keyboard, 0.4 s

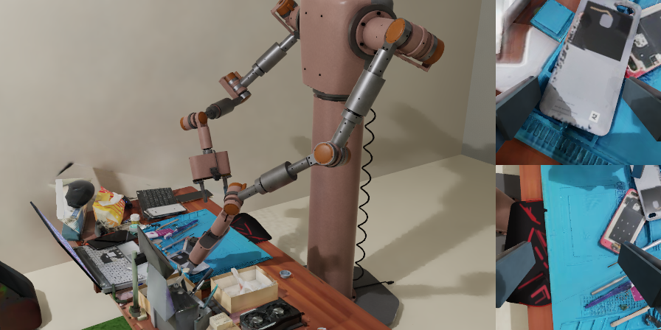R -115 812 1889, 19 91 -38, -89 -1 -46, 78. L -169 935 1628, -42 84 34, 47 -12 87, 78. Camera 964, 0 34 94, 100 0 0

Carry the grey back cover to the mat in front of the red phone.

L> d17 f3 w5 e5 l1 x1
